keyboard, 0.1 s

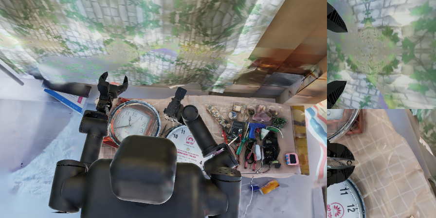R 64 1350 398, 3 100 7, 91 1 -41, 11. L -230 1197 600, 21 23 95, 98 -1 -22, 94. Camera 1420, 1 95 32, 100 -1 0

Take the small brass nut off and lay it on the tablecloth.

R> a2 f2 w5 x11
